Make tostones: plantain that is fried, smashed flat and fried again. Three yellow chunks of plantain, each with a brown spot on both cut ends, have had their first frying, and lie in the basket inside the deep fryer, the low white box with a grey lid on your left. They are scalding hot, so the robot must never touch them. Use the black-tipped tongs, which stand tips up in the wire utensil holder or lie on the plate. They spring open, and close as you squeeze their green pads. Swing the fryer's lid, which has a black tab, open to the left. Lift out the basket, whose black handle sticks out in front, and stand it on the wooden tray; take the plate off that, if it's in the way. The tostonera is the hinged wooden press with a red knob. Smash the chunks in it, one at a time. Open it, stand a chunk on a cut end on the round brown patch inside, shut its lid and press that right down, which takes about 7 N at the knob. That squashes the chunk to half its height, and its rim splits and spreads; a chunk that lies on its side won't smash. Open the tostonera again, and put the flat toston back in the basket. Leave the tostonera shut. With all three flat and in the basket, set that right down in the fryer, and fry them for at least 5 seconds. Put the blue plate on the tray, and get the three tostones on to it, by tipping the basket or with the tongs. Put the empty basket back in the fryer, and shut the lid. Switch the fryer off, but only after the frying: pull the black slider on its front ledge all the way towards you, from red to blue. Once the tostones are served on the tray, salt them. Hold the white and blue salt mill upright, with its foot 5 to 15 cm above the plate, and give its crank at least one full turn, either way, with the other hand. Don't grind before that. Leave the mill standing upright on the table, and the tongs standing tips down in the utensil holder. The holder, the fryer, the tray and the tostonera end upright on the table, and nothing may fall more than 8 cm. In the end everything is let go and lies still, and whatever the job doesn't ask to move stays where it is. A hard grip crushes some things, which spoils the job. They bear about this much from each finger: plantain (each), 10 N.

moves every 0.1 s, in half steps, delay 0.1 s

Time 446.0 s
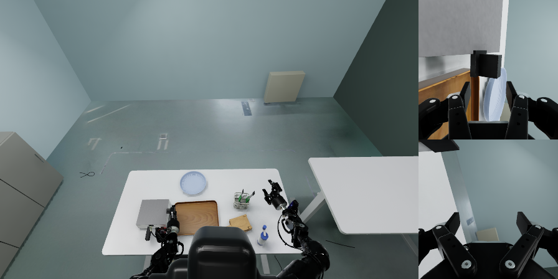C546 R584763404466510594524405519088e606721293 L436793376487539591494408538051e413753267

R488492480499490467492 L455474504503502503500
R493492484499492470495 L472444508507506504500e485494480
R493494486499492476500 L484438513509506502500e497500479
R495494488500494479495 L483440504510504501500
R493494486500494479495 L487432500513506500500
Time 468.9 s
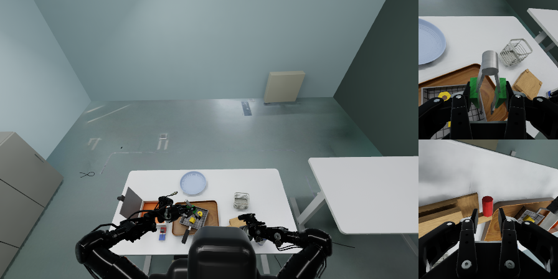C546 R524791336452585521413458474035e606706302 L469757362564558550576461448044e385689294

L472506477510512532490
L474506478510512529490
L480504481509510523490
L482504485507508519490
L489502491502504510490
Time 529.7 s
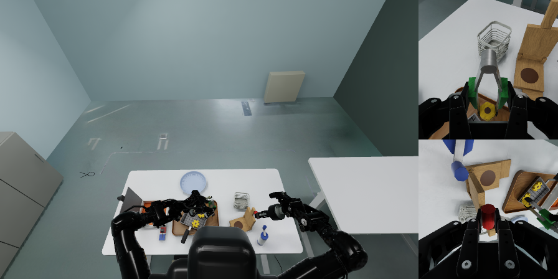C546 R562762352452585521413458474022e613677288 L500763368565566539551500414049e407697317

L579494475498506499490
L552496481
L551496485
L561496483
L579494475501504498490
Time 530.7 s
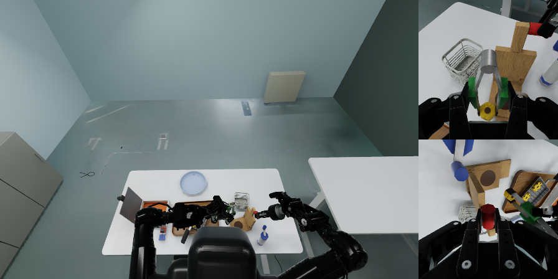C546 R562762352452585521413458474022e613677288 L529763359565566537549500413049e428701325

L551502483501504498490
L557510485
L562512479
L537524484
L515532492498502499490
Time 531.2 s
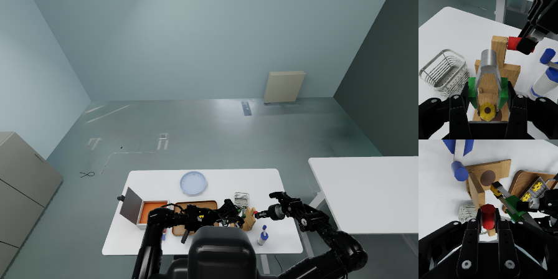C546 R562762352452585521413458474022e613677288 L542765355566565536547501412049e439704325

L503536497
L503526500
L503520497
L501512498
L501510498
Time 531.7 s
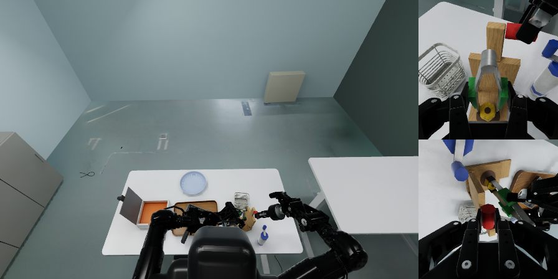C546 R562762352452585521413458474022e613677288 L543771355567566535547500411049e441708325

L502512501
L501514498
L501514498
L501514498
L501508498
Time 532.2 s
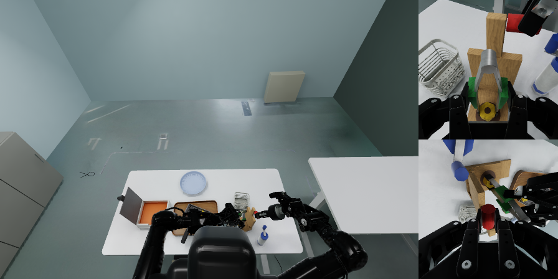C546 R562762352452585521413458474022e613677288 L543774355567566535547500411049e442710324

hold
hold
hold
L501500498500500500509
hold
hold
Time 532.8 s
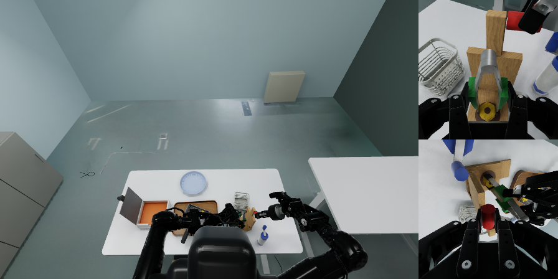C546 R562762352452585521413458474022e613677288 L543775355567565535547500411050e442710324

L500500500500500500509
hold
hold
L500500500500500500509
hold
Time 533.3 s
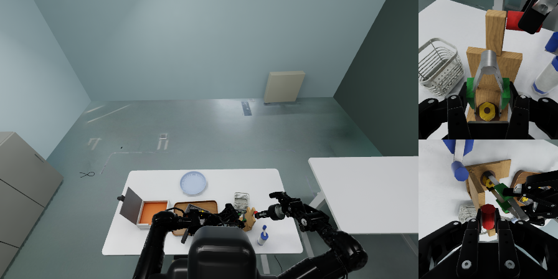C546 R562762352452585521413458474022e613677288 L543775355567565535547500411054e442710324

hold
L493470502500500500509
L487440503
L488434511
L465456520503494500509
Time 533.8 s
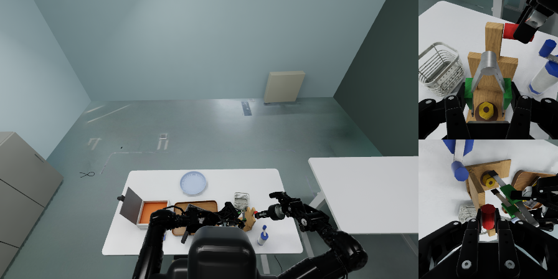C546 R562762352452585521413458474022e613677288 L542769354567566534546499411057e439707325

L443470525502492501500
L437474528502492501500
R472500490 L440474528501492498509
R444500479 L438476527501490498500
R429500472 L437478528501490498500
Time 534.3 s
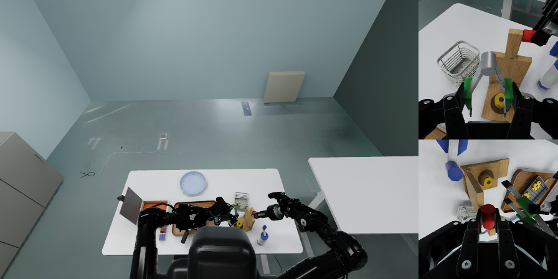C546 R558762351452585522413457475022e613677289 L529762359565566539551500414060e429702325

R456502481e488488514 L459484521500494500500
R453508481e486492520 L458484519500494500500
R439514480 L449478520501492498500
R430520475 L437476528503490500500
R453514481 L458482519502494501500
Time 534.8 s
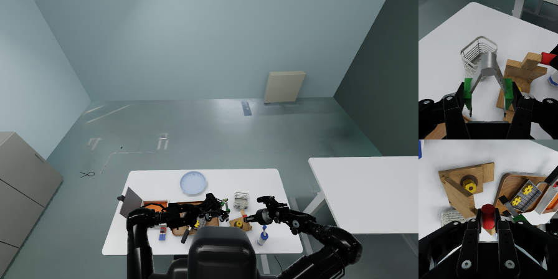C546 R544764346453585522413458475022e610676293 L517758363562566543557500418060e419699322

R454522483 L481490510
R444532479 L497494503
R437540476 L500496503
R459528484 L500496503
R463534485 L500496503
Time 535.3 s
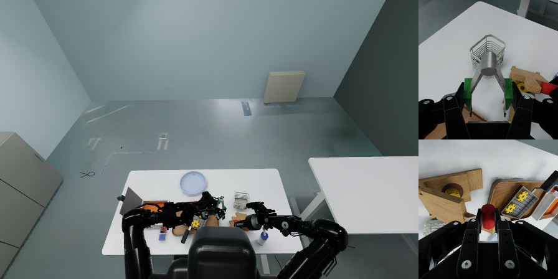C546 R532771343453585522413458475022e604678302 L513757365561566544558500419060e416697321

R457546483 L500496503
R451556480
R468538486
R475542487
R473552488
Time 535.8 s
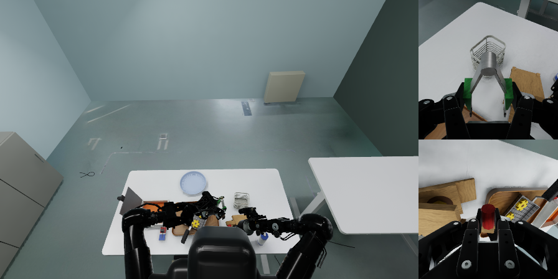C546 R524782340453585522413458475022e598685310 L513757365561566544558500419060e416697321

R476554488
R484546492
R488540493
R494526495
R497522495
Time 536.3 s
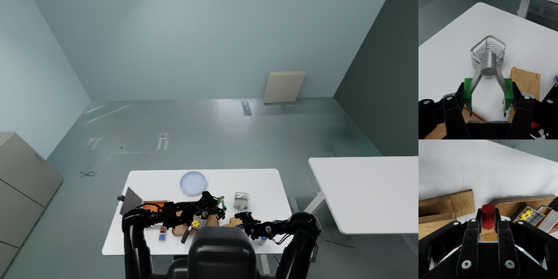C546 R519793339452585522413458474022e594693315 L513757365561566544558501419060e416697321

R497522495
R497522495
R498514496
R498512496
R497514495
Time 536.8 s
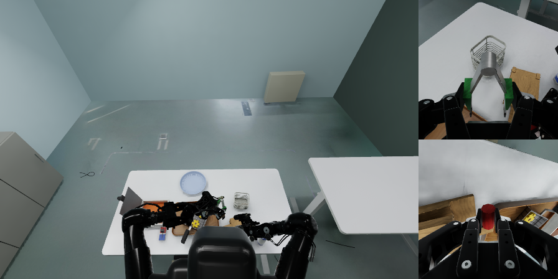C546 R519797338452585522413458474022e592697316 L513757365561566544558501419060e416697321

R497516495
R497516495
R497514495
R497510495
R498508493
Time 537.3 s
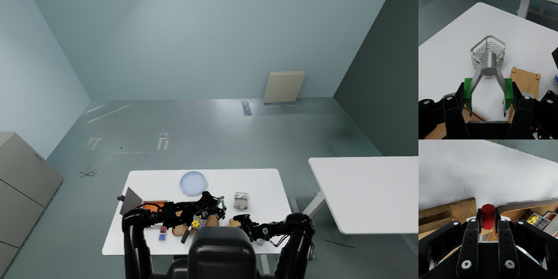C546 R518799339452585522413458474022e591698317 L513757365561566544558501419060e416697321

R500500500500500500490
R500500500
R501500498
R501498498
R503496497
R503498497
hold
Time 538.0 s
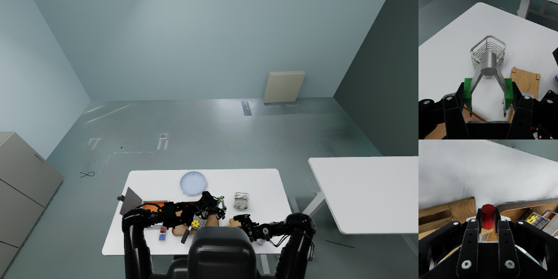C546 R518799339452585522413457475022e592698316 L513757365561566544558501419060e416697321

R507470495
R511442496498496499490
R513430497
R522430502
R526430506
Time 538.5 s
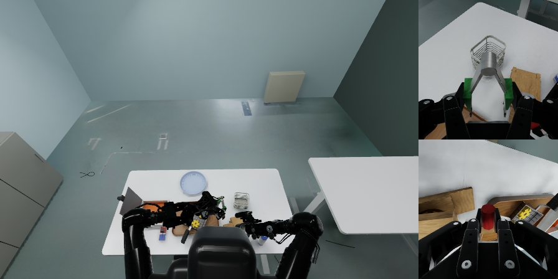C546 R521789339453585521413458474022e595690313 L513757365561566544558501419060e416697321

R529432509
R538438511
R542442512
R545444514
R551450517 L514508483500504500500
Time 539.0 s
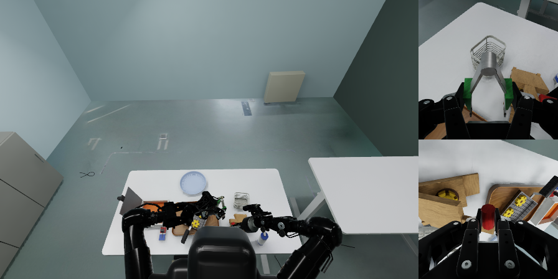C546 R530773341452585521413458473022e603680304 L513757365561566544558501419060e416697321

R554456519 L530516468500508500500
R556460521 L538524454498510499500
R560466522 L538526454498510499500
R564472523 L537526453497510500500
R560478522 L534524456497508500500
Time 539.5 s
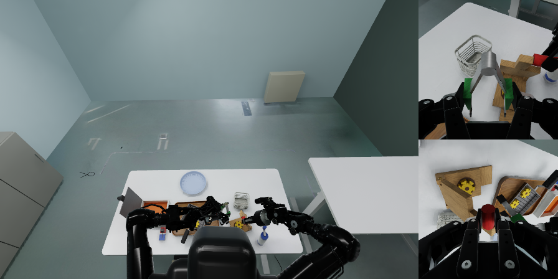C546 R545764346452586520413458473022e610676293 L520760358564565541553501415060e419700323

R538486514 L524516471
R529492512 L519514474500506500500
R529496512 L518514476
R528498510 L519514474497504500500
R524498509 L516512477
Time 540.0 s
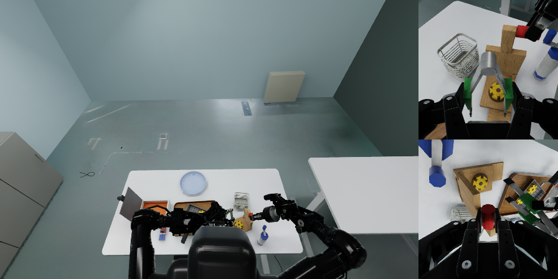C546 R555762349452585521413458473022e612676289 L525763352565565538549501413060e423702324

R522500508 L511510483498504499500
R519500505 L509510486e510494503
R517500504 L509508486e512492505
R515500504 L512504489502504501500
R513500503 L510506488
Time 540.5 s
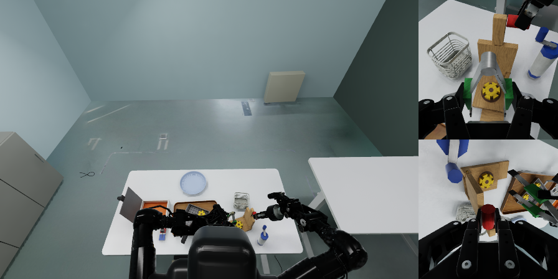C546 R560762351452585521413458473022e612676289 L527765349567565536548500412060e426702324

R513500503 L509506489
R509498502 L505504494
L502504494
L501504496
L501504496
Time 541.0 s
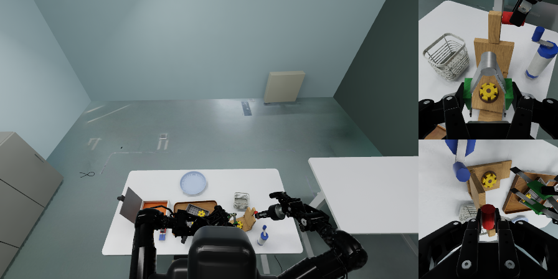C546 R562762352452585521413458473022e612676289 L529765348567565536547501411060e427702324

L501504496
L501504496
L500502497
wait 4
L527506512498500499504
L552510525
L556510523
L548512517
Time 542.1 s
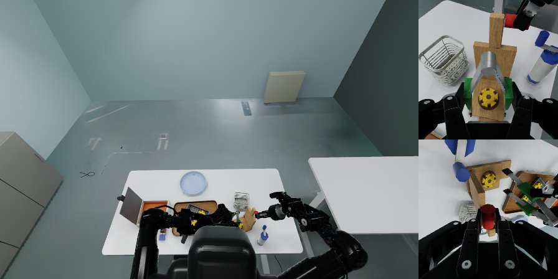C546 R562762352452585521413458473022e613676288 L534767351567565535547500412059e432704325

L541514516
L532514514
L522512508
L513516503
L506520499
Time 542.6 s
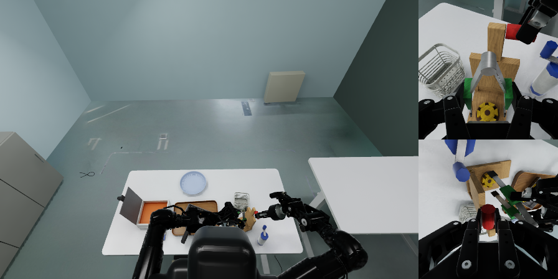C546 R562762352452585521413458473022e613676288 L543770354567565535547500412059e441707325

L503518500
L503516500
L502514501
L503516500
L503514503
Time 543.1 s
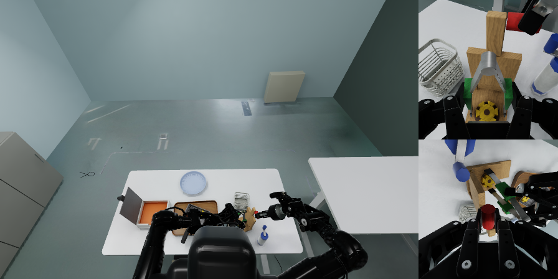C546 R562762352452585521413458473022e613676288 L543775355567565535547500411059e442709325

L503508500499500502490
hold
L502498501500502500486
L499498504500500500488
L498498506502500501490
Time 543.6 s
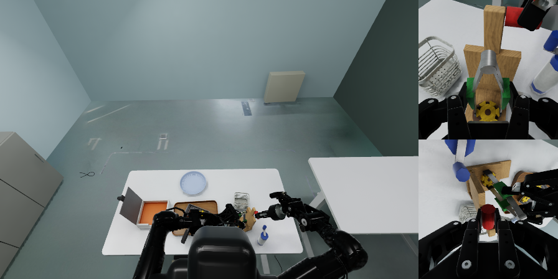C546 R562762352452585521413458473022e613676288 L544776354567566534546499411053e443710324

L497498503502500501490
L499498502500500500490
hold
hold
hold
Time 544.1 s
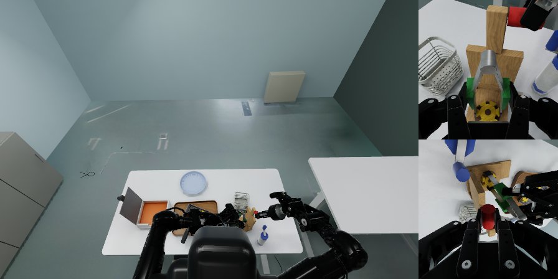C546 R562762352452585521413458473022e613676288 L543776355567566535546500411053e443709325

hold
L497470500
L493440502
L492430506
L464458512503496500490
L439482517503494500490
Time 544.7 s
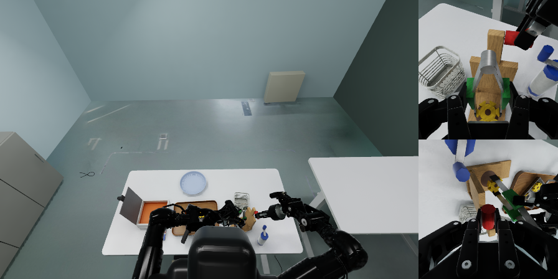C546 R562762352452585521413458473022e612676289 L541766355567566534546499411053e439704325

L431494520500492500490
R471500491 L429500519500492500490
R442500482e490488512 L426502517500492500490
R428500477e487486518 L423504517499492502490
R458500485 L449504512
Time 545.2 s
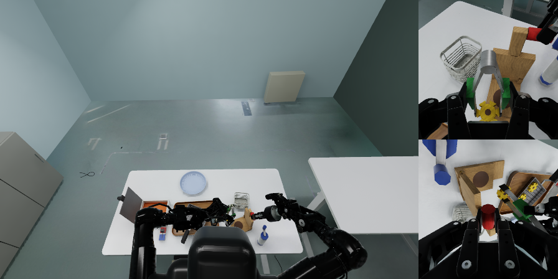C546 R554762349452585522413457474022e612675290 L525764358565566538551500414053e425701324

R456508484 L450504513500494500490
R443518478 L439502511500494500490
R429522472 L423504517500492500490
R454516480 L449504512
R457524480 L449504512500494500490
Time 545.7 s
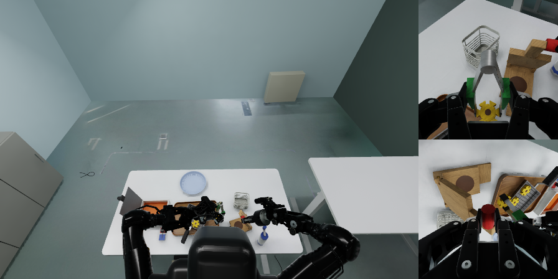C546 R542764346452585522413458474022e608675295 L511764362563566541555500416053e414699320

R447536479 L439502511500494500490
R440544476 L423504517499492502490
R463532482 L449504512
R467538483 L449504512500494500490
R460550482 L439504511500494500490
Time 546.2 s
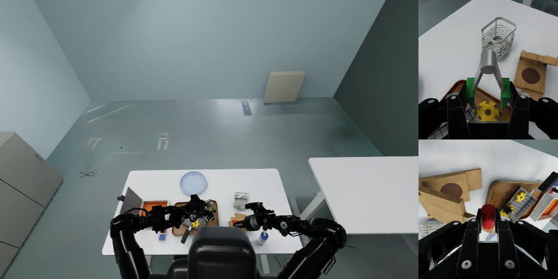C546 R530772342452585522413458474022e603677303 L497764365561566544558500419053e404696315

R455560478 L422504515500492500490
R473542485 L449502512500494500490
R482542487 L447504510499494502490
R481552489 L439504511500494500490
R479562488 L421504517500490500490
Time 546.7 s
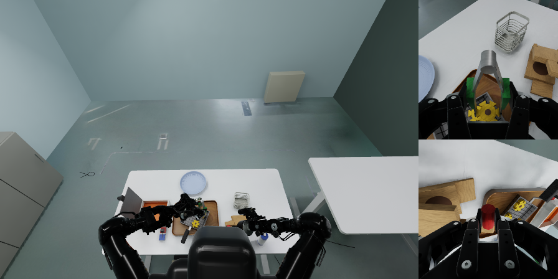C546 R522783339452585522414457474022e597684311 L483764367560565546562500421053e397694309

R489542491 L447504510499494502490
R497532495 L449510512499494502490
R498532496 L443516512500494500490
R498534496 L435520516500492500490
R501530496 L461530506
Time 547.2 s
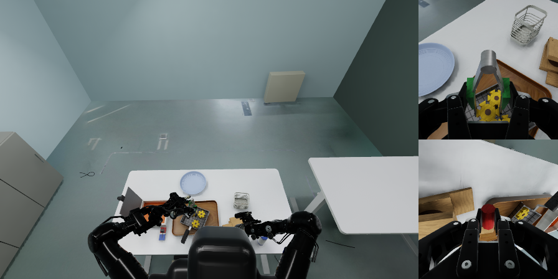C546 R519791338451585521414457474022e593691315 L469766370557565549565500424053e391693303

R503526497 L483536502
R504522498 L498538496
R504520498 L501532496
R504518498 L500526497
R505514497 L500516497
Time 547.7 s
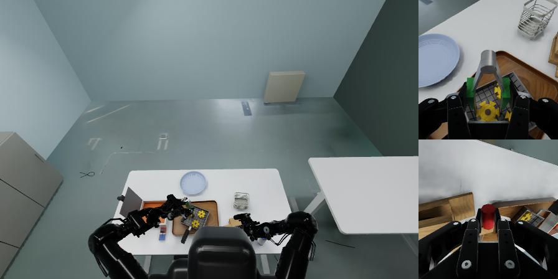C546 R518795338451585521414457473022e591694317 L465773371556565550567500426053e391696303

R504514498 L503514497
R504518498 L501516498
R504522498 L500520497
R504522498 L500520497
R504518498 L503518497
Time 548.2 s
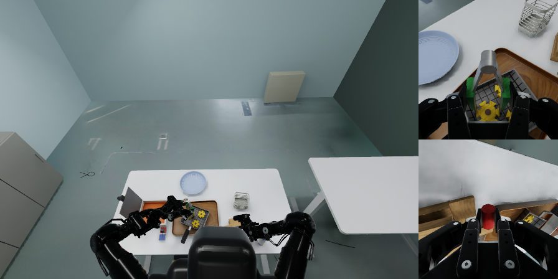C546 R517798338451585521414457473022e590696317 L465776371556565550567500426053e391697304

R505512497498498496516 L501512498
R505508497498498499516 L501508498
R505508497498500499514e507510495 L500504497
R507508495 L500504497
R508508494 L500504497
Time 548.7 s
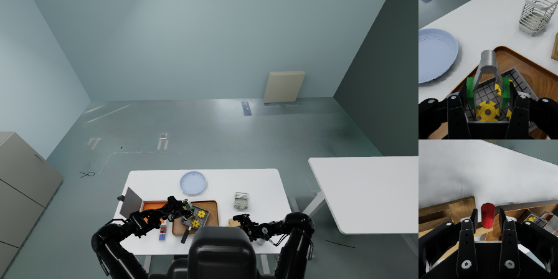C546 R517799338451585521414457473037e590698317 L465777371556566550567500426053e392698304

R507508495 L500504497
R504506495
R501504496
hold
hold
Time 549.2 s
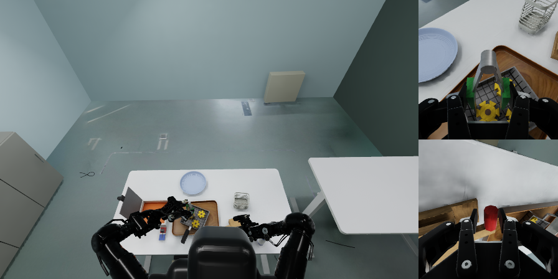C546 R518800338452585520413458474037e591698317 L465778371556566550567499425053e392699304

hold
hold
L502500501500500500509
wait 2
L499500502500500500509
hold
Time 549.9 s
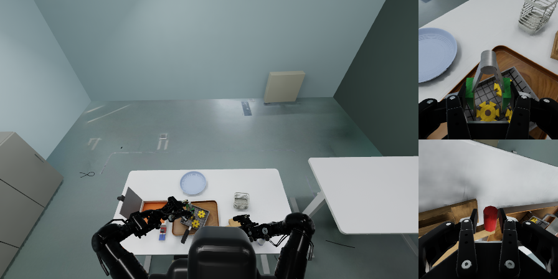C546 R518800337452585520413458474037e591699317 L465778371557566550567499425055e392699304

hold
L500500500500500500509
hold
hold
L500500500500500500509
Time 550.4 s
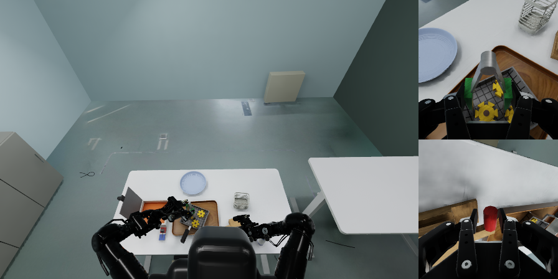C546 R518800337452585520413458474037e591698317 L465778371557566550567499425058e392699304

hold
hold
R518464494503498500500 L500472500502500501490
R534430487503496500500 L503444500
R526428503511490499500 L518440500507512501491
